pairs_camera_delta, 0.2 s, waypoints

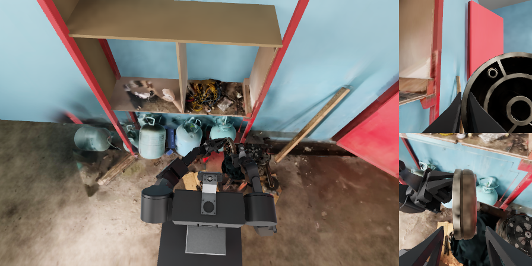R 214 118 1236, -29 -40 87, 94 -28 18, 51. L 164 39 1320, 83 -50 -26, 35 82 -46, 8. Camera 1389, 2 -49 -87

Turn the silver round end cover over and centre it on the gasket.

R: position x=-4 y=-5 z=+10 rotation rx=-0.2 ry=+0.1 rz=-0.2 grip=-1 | L: position x=+0 y=+0 z=+0 grip=-8
